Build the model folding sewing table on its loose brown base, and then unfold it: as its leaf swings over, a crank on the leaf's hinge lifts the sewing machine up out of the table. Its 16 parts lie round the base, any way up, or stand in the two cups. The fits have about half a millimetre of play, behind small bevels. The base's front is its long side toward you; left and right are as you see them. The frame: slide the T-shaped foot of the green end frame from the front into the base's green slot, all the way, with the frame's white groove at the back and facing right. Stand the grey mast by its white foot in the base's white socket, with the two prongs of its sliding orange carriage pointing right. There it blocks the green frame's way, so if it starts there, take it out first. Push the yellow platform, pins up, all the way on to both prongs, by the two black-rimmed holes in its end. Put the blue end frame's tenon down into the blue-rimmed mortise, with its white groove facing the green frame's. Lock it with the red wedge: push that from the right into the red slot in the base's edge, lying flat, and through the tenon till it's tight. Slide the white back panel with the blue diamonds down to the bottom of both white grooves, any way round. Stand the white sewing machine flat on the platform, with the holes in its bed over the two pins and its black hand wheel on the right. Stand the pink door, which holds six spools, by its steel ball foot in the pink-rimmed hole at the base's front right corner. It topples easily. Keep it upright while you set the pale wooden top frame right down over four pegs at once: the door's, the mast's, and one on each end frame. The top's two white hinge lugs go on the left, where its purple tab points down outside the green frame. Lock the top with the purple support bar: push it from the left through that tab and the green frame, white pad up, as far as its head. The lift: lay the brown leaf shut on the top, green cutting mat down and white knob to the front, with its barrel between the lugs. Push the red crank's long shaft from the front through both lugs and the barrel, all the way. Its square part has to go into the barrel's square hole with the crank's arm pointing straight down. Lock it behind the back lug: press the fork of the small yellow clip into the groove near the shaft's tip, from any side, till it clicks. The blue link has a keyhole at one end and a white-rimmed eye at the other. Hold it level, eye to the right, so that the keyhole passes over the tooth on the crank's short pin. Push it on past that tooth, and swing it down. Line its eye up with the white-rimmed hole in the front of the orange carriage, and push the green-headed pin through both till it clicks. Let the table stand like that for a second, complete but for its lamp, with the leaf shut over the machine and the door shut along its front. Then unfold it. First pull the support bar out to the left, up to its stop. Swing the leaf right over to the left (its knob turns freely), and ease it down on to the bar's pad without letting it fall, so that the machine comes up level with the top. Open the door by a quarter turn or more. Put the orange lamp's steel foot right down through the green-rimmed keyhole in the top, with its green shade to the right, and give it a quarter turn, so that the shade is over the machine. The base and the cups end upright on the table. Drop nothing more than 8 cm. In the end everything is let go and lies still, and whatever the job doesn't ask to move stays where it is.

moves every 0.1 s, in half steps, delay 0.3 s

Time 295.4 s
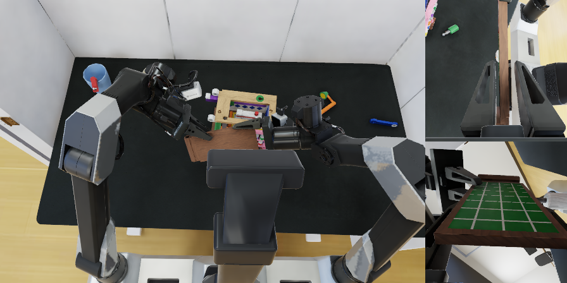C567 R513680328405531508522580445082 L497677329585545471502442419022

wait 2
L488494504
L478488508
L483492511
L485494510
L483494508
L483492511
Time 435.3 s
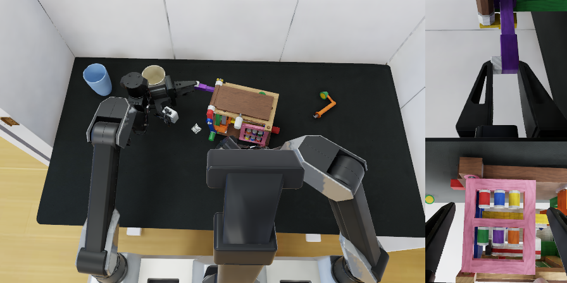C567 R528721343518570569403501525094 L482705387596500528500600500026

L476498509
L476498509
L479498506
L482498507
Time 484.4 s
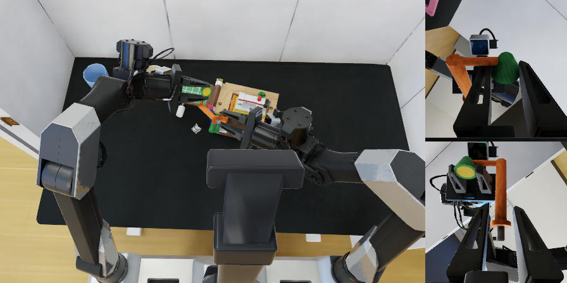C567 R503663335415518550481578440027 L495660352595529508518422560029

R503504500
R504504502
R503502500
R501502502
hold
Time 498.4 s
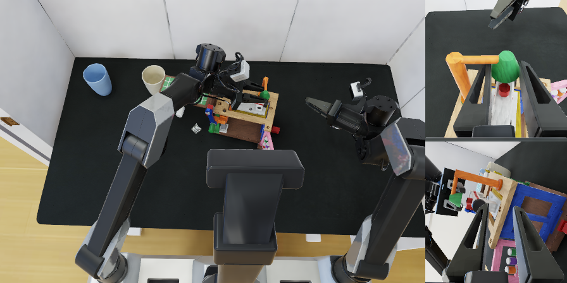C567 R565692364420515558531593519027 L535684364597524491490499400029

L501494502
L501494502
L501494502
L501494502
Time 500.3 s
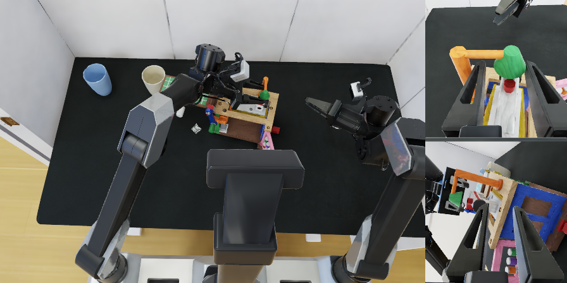C567 R565692364420515558531593519027 L534685365597525493493500400041

L490494498
L479494499
L471492503
L469492507
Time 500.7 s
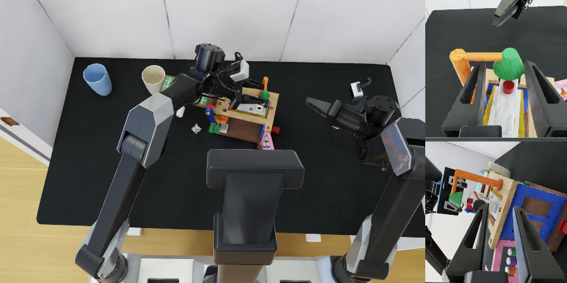C567 R565692364420515558531593519027 L534684364597525492492500400041

L475494504
L481496502
L487498500
L486498501
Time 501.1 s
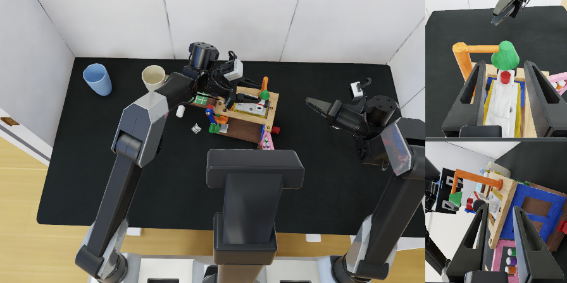C567 R565692364420515558531593519027 L530682365597524492492500400041

L484498503
L483498504
L484498503
L490498500
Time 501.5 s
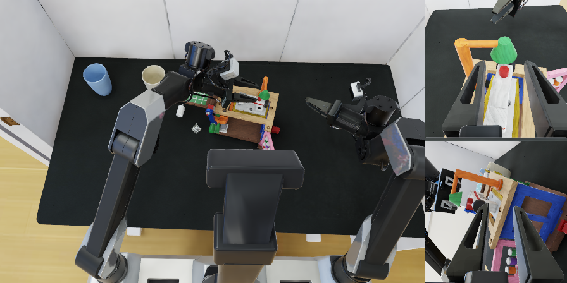C567 R565692364420515558531593519027 L527682365597524492492500400041

L496500501
hold
hold
hold
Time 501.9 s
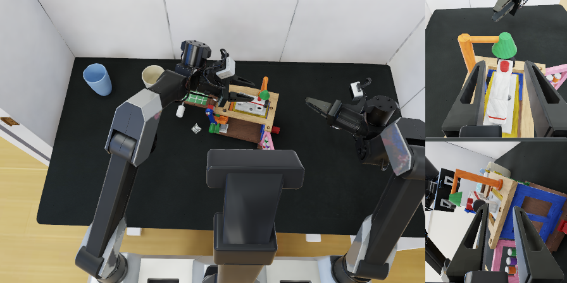C567 R565692364420515558531593519027 L526681365597524493492500400041

hold
R486490499499498498473
R473482499499494498473
R461464496497492497487
R455456492498490494500
R456448481498488494500
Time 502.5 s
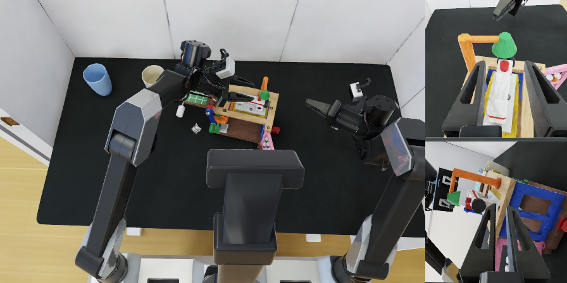C567 R563691364419517556531593517000 L525681365597524493492500400041

R460444473496488495500
R463450473496490495500
R464456478499490496500
R473476489500494497500
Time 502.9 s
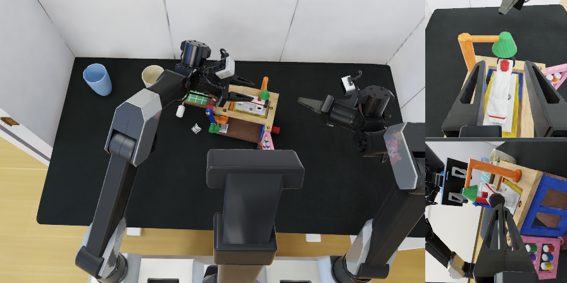C567 R555683360416522549534593516000 L525681365597524493492500400041

R479490499
R483498504
R483500504
R488502504497498500500
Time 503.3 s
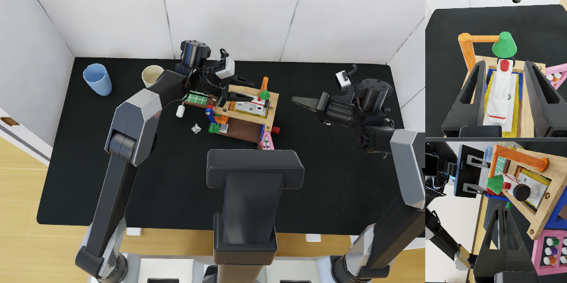C567 R550678358415524546535592517000 L525681365597524493492500400041

R494500502
hold
hold
hold
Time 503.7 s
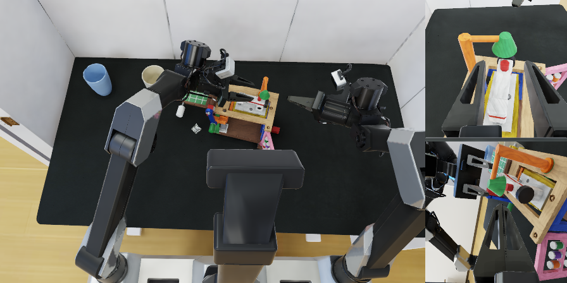C567 R549678359414525546535592516000 L525681365597524493492500400041

hold
R478504508
R461508516
R466506512
R473504511
R476504514
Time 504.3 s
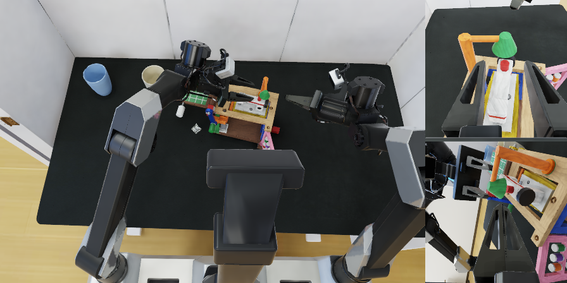C567 R544680360414525545535592516000 L525681365597524493492500400041

R474504513
R482504509
R485502507
R485500507
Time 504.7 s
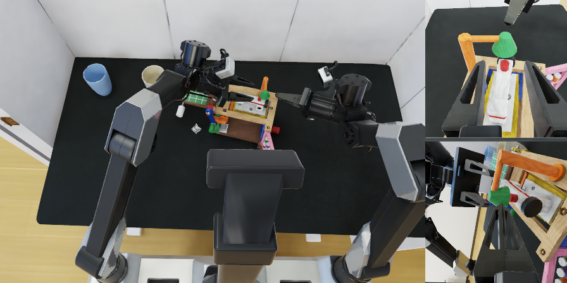C567 R540681362414525545535592516000 L525681365597524493492500400041

R485500504
R490498503
R491498502
R488498502
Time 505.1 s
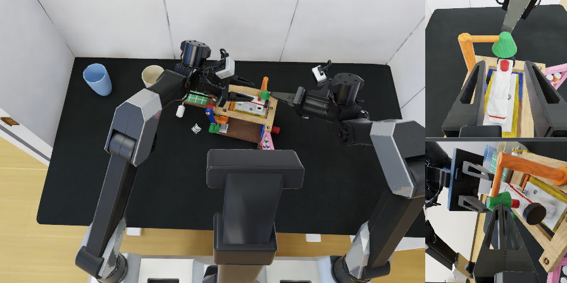C567 R537681363414525545535592516000 L525681365597524493492500400041

R487498500
R493498501
hold
hold
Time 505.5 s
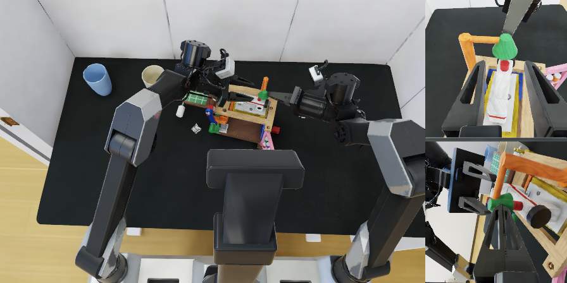C567 R535681363414525545535592516000 L525681365597524493492500400041

hold
hold
hold
hold
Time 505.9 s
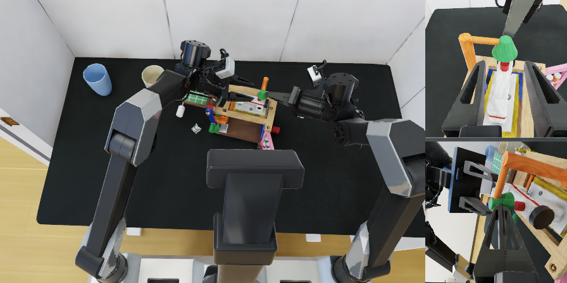C567 R535681363414525545535592516000 L525681365597524493492500400041

R513500494
R527498489
R521498491
R522494492
R521496488
R524496488
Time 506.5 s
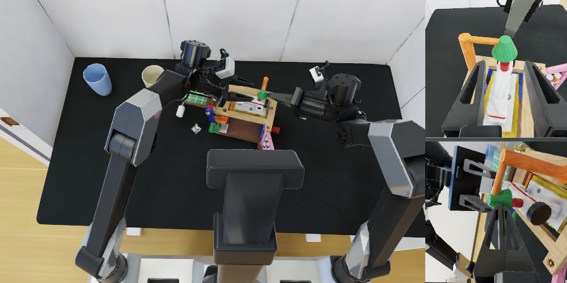C567 R537681363414524545535592516000 L525681365597524493492500400041

R518498491
R514498492
R515498490
R515496490
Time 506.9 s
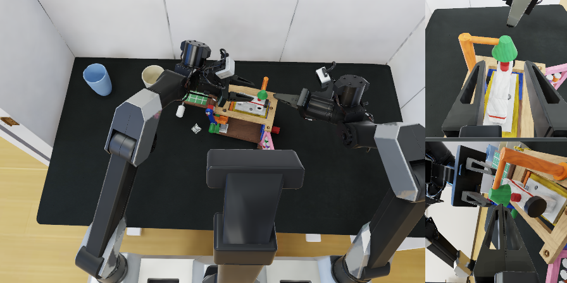C567 R541680361414524545535592517000 L525681365597524493492500400041

R515496490
R515498490
R511500494
R505500496
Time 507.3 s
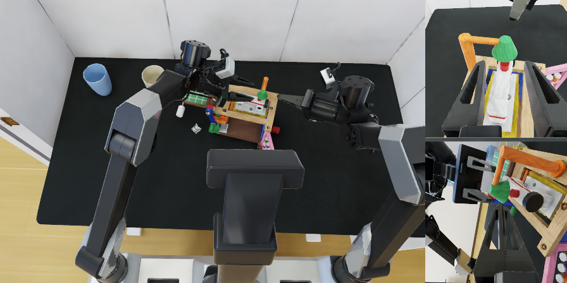C567 R543679360414524545535592517000 L525681365597524493492500400041

R502500496
R502500496
R502500496
R502500496
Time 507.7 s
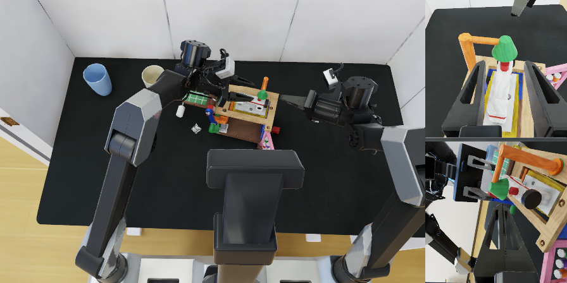C567 R544679359414524545535592516000 L525681365597524493492500400041

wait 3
R517498499509508492540 L479498512500492503540
R536496497517514486540 L459494525499484506540
R558490492525520480540 L426488536499472508539
R572488488530526473540 L407480541501464507520
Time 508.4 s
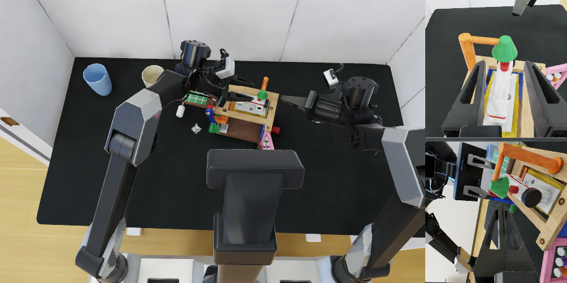C567 R545679359415525547537591518011 L524682365597525493493499400055

R589490477534532465540 L384476537501456507508
R597490468534534460535 L370474530502452509500
R598492456532534456518 L360472515502450509500
R598494452529534453506 L359470503501450507500
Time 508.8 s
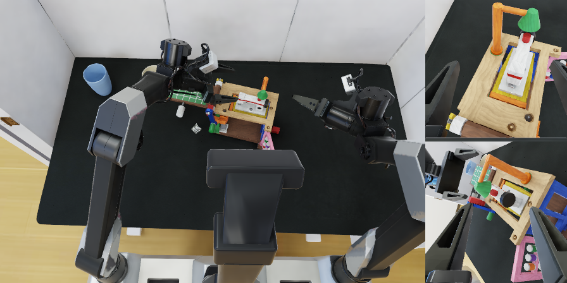C567 R562678356434530569562573528082 L504681375593532520522498402094

R596496443525534451500 L361474487502450506500
R592498439522536451500 L362476478504448505500
R584500435519534454500 L366480462503448503500
R575504434515530455500 L367480450504448502500
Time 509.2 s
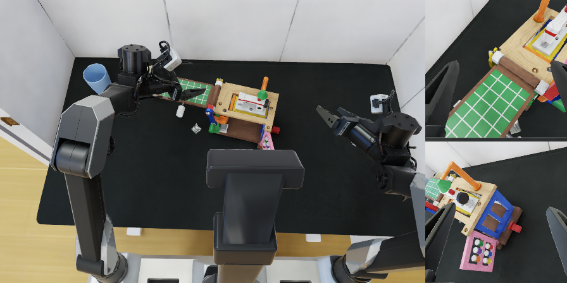C567 R579678347460532586586545523094 L480679376580537547551499414094

R562506440510526461500 L374484437506448501500
R550506447508524468500 L380486427506448501500
R535502461507518477500 L388490413506450501500
R523502471505512483500 L393492406508448501500
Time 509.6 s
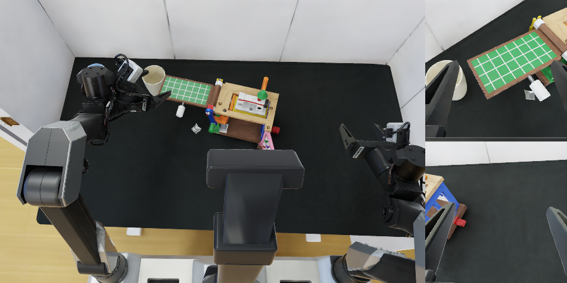C567 R595679335490531595599513506094 L453678369557538573579500439094

R514500486504506492500 L406496403510450500500
R505498496 L421498402509454498500
L438500411509462498500
L451500424510468500500
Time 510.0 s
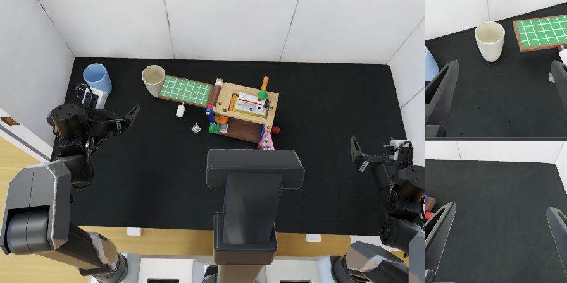C567 R600679329503528596600500497094 L430678350524535591597500475094

L466502442507476499500
L478502456506484501500
L490498478504492502500
L495498491
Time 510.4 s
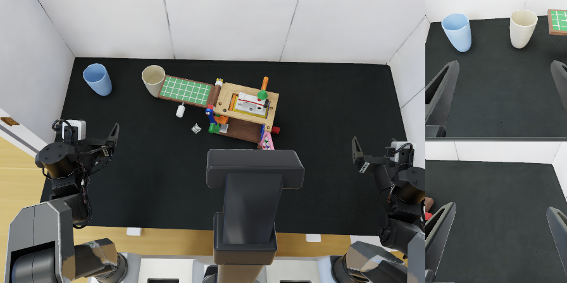C567 R600679329503528596600500497094 L421679338506531595600500493094

hold
hold
hold
hold
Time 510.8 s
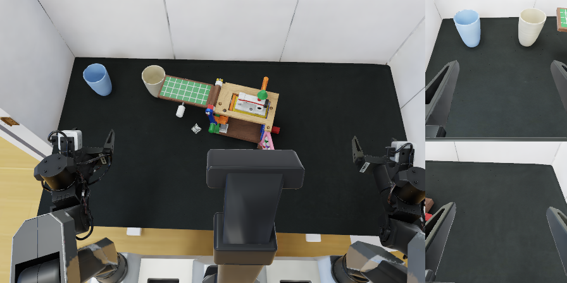C567 R600679329503528596600500497094 L420679335503529596600501497094

hold
hold
hold
hold
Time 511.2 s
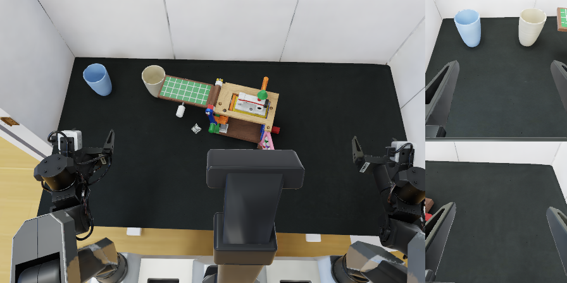C567 R600679329503528596600500497094 L420679335503529596600501497094

hold
hold
hold
hold
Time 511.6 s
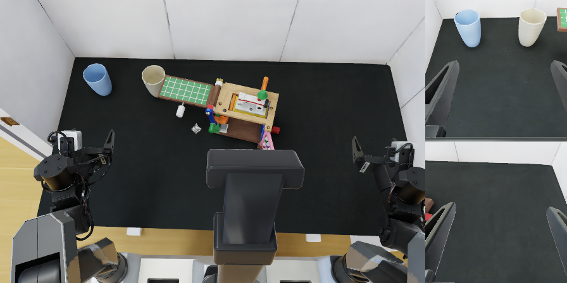C567 R600679329503528596600500497094 L420679335503529596600501497094

hold
hold
hold
hold
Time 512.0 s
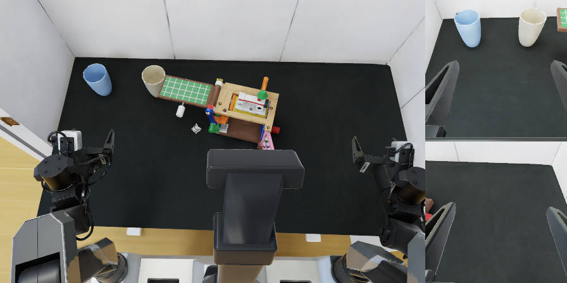C567 R600679329503528596600500497094 L420679335503529596600501497094

done
